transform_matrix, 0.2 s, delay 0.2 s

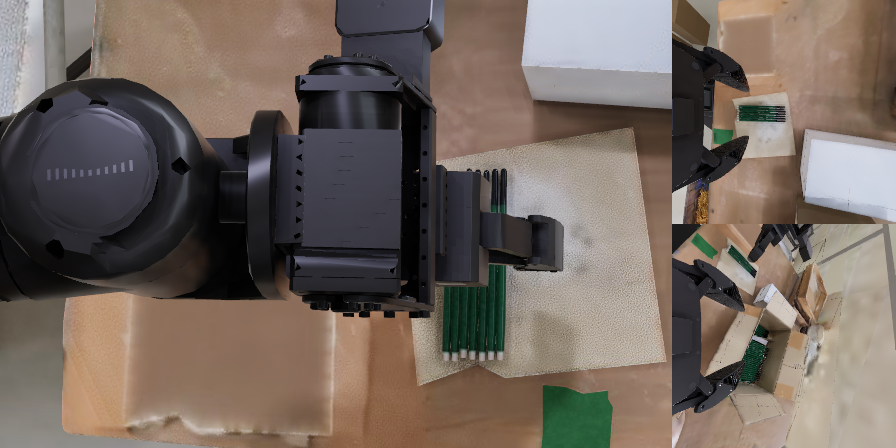R 372 -446 242, 74 30 -60, 38 -93 -1, 92. L 347 -93 79, 0 0 -100, 0 -100 0, 83. Camera 297 -207 698, 11 30 -95, 3 -95 -30
right matrix: 0.556 0.376 0.741 0.372 0.221 -0.927 0.304 -0.446 0.801 -0.005 -0.599 0.242; gripper: 0.092
left matrix: 1.000 0.000 -0.005 0.347 0.000 -1.000 0.001 -0.093 -0.005 -0.001 -1.000 0.079; gripper: 0.083

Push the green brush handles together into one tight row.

done
